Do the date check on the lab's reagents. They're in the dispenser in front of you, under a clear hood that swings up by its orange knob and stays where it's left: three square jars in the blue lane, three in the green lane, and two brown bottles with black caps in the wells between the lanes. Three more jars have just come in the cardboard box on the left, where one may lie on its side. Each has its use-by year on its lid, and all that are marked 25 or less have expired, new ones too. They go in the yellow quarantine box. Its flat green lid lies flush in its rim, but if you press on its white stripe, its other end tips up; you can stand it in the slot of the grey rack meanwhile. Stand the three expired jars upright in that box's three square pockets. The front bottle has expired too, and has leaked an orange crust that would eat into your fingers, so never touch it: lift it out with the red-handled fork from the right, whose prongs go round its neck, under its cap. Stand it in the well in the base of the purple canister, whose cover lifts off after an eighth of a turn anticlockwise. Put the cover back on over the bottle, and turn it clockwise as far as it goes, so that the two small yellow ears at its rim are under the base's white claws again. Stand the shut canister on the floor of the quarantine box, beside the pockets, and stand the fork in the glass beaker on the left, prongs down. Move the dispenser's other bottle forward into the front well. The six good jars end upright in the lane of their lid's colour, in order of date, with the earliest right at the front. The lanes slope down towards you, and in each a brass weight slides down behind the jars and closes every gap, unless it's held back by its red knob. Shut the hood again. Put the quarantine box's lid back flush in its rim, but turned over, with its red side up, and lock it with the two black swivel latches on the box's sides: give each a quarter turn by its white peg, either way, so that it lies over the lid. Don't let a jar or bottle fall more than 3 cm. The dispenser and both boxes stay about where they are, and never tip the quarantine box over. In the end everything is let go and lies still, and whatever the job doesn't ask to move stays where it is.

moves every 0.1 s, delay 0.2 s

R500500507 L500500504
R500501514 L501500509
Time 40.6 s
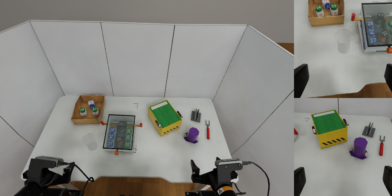C549 R560664309489551585599501512100 L414665302508560580600498492100

R499501528 L501499523
R499501539 L502498537
R499501545 L503497546
R499500535 L502497536
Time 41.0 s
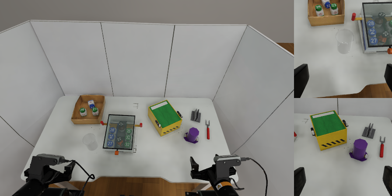C549 R560664314489552585599502511100 L414666305507561579600498492100

R499500535 L503496537
R499500538 L504497540
R499501544 L504497546
R499500535 L504497537
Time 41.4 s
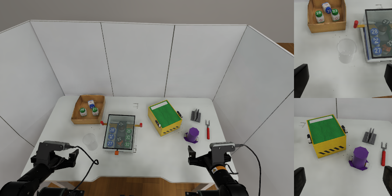C549 R560665326490552585599501511100 L414666317507562578600499492100

R499500535 L504496537503500499500
R499500538 L504496540
R500499545 L503495546
R500495534503501500500 L502492536504500499500
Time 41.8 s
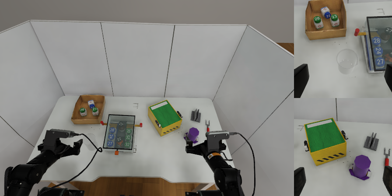C549 R558667339489554584599502512100 L415667330507563578600498492100

R504500524499503500500 L501499535501497499492
R506507516494504500500 L500507536498494498492
R507513514490505500500 L500514541496491497495
R506510510492503500500 L500509533498493498500
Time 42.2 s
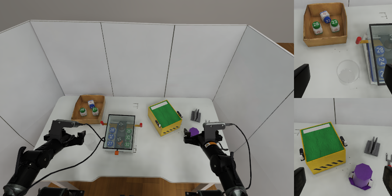C549 R559668348491555583600503509100 L415669341506565576600498495093

R506512509491503500494 L501509534498493498492
R505514509489503500494 L502511537497493498492
R507517510487505501500 L502514542495492497500
R507513508490504501500 L503510533497494498500
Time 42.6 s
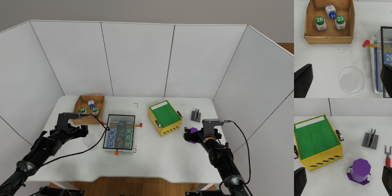C549 R560671350493562578600504506097 L414674350500569572600497503087

R507513508490504500500 L503511533497494498492
R507515509489504500500 L503512536497493498492
R508517510487506501500 L503516542495492497500
R507513508490504501500 L503512532497494497500
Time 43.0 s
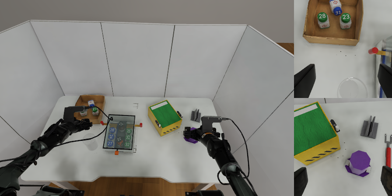C549 R562677353495572569600505501095 L413680360495575566599497512080

R508513508490504500494 L502513531496494498492
R508515509489505500494 L500515533495492498492
R508518510487506501500 L499519539493490498500
R508514507490505501500 L498515529494492498500
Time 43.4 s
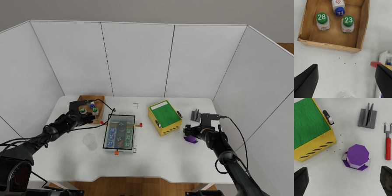C549 R564682356498581559600506495090 L414686372491579561598495521071

R508514507489504500500 L498516528494493498492
R508515508488504500500 L498517531493492498492
R509517509486505501500 L498521536492490498495
R508513506490504501500 L498516526494492498500
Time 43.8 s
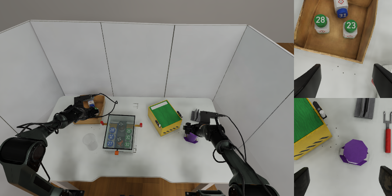C549 R565687358500587550599506489090 L414691381488583555596496528065

R508514506489504500494 L498517526494492498492
R508515507488505501494 L497518530493491498492
R508518509486506501500 L497520537492490497500
R508514506490505501500 L498516526493492498500
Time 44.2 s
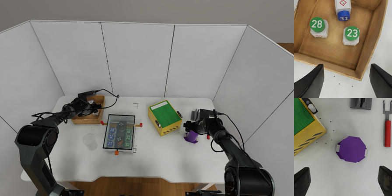C549 R567692361501593537599505484085 L413698393484587547593497536056

R507514505490504500500 L498516524493492498492
R508513505490504500500 L498515524494493498492
R508513506489504500500 L498515525494493498500
R508512504490504500500 L499514521494494498500
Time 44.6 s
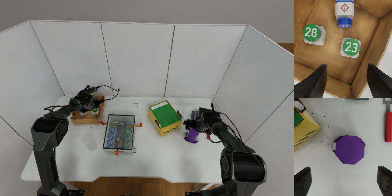C549 R569696363501596528598505479085 L412704401482590539590499544050

R507510503492503500500 L498511517495495499500
R505507501495502500500 L499507510496496499500
R506507502494502500494 L499503504
R506508503493503500494 L500500501
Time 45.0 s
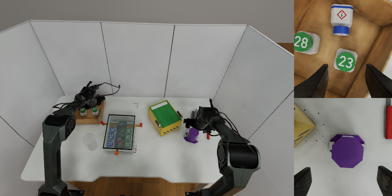C549 R570700365502598519597503475085 L412709409481593533587500550048

R506509503492503500500
R505509502493503501500
R505509502493503500500
R505509503493503500500
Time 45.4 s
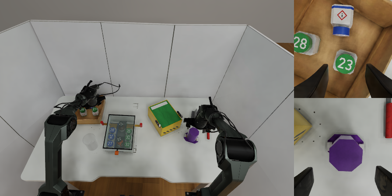C549 R571702366502599513596502473079 L412709409481593532586501551048

R504508502493503501500
R504505501495502500500
R504503499497502500500
R502501499
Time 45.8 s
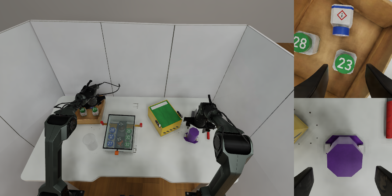C549 R572704368502600508596501471079 L412709409481593531586500551048

R502501499
R502501499
R502501499
R502501499
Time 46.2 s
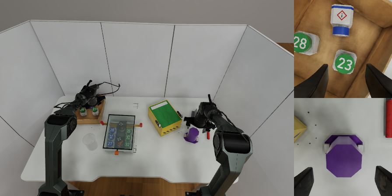C549 R572705368502600507595501470079 L412709409481593531586500551048

hold
hold
hold
hold
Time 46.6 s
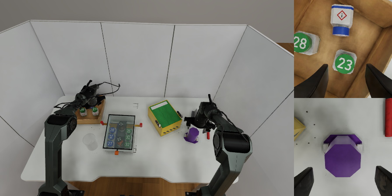C549 R572705368502600506595500469079 L412709409481593531586500551048

R500514502 L498511501
R499528503 L497522503501500500500
R499534503 L497529504
R500533501 L499530504
R500523500 L499523503
R500515500 L499514504
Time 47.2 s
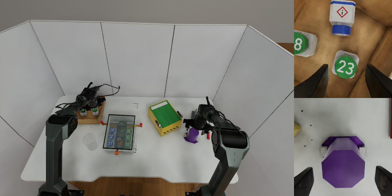C549 R572712368501600504595500468079 L412715409482593531586500551048

R500508500 L499507503
R500505500 L499503503
R500504499 L499501503
R500503498 L499501502
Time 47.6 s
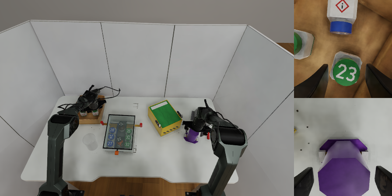C549 R572717368501600505595500468079 L412719409482594530586500551048

R500503498 L499501502
R500503498 L499501502
L499501501
hold
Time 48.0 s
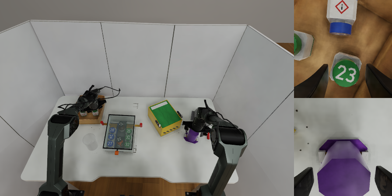C549 R572717368501600505595500469079 L412719410482593531586500551048

R500500500501500499460 L499500500500500501460
R500500500501500500460 L500500500500500500460
R499499500501500500460 L500500500500500500466
R499499500501500500460 L500500500500500500468
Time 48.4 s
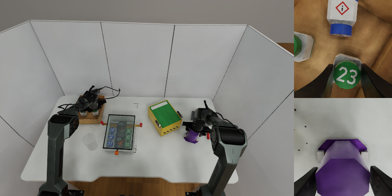C549 R572718368502600505595500469057 L411720410481593532586500551033

R499499500501500500460 L500500500500500500468
R499499500500500500460 L500500500500500500468
R500499500500493500490 L500493500
R500499500500487500490 L501486499
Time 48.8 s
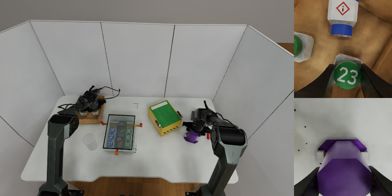C549 R572718368502600506595500469057 L411720410481593532586500551033

R500499500500481500490 L501474499
R500499500500479500490 L500462499
R501499499500479500490 L501465500
R501499499500479500490 L502474502
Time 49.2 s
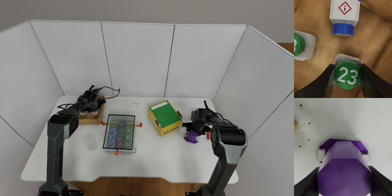C549 R572718368501600506599500485057 L410717409480593530586502552033

R501499499500482500490 L505476490501503499490
R501499499499484500490 L508472477500506499490
R501499499499485500490 L511466468500508499490
R501499498499485500490 L514463468502508499490
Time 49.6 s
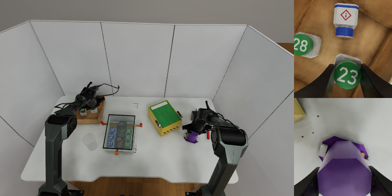C549 R572718368500600506600500506057 L410710406480593530586502550033

R501499499499486500490 L515464468502509499490
R501499499499486500490 L515466468502508499490
R502499498499486501490 L514466468502508499490
R502499499499486501490 L514467467502508499490
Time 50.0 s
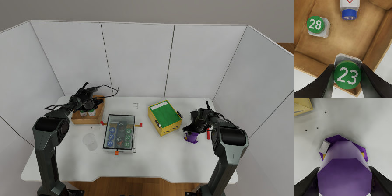C549 R572718368499600506598500522057 L413700395483593531590502544033

R501499499499486501490 L513467467502509499490
R500499499499486500490 L515469466501509499490
R500499500499486500490 L517471465501508499490
R501499500499486501490 L518474465500508499490
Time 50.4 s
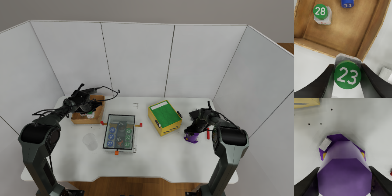C549 R572718367498600507593499535057 L415692386485593534593501538033

R501499500499491501490 L521477463499507499490
R500499500499495501490 L523479462499507500490
L524481463499507500490
L526483464499507500490
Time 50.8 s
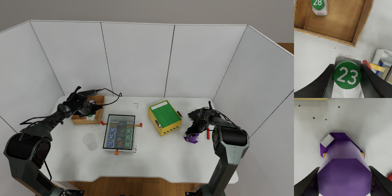C549 R573718367498600506588499548057 L421683374489593536596501529033

L528485464499507499490
L529486463499506499490
L530487463499506500490
L530488463499506500490
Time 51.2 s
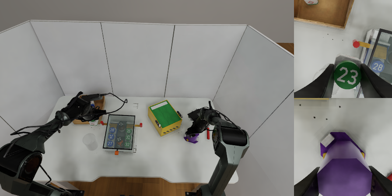C549 R572718367497600506587500549057 L431678363492593536598500521032

L527488466500506500490
L518491475500504500490
L514492479500503501490
L513493481500503501490
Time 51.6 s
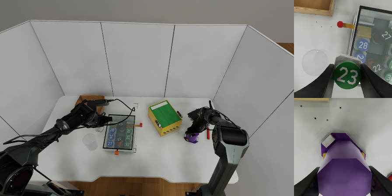C549 R572718367497600505587500548057 L439676355495593537599499515032

L512493481500503501490
L510493483
L508494486499502501490
L506495488
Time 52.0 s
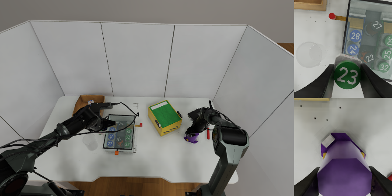C549 R572718367497600505588500548057 L444674349496593537599500512032

L505495490
L505494490500501500490
L505493491
L505493491501502500490
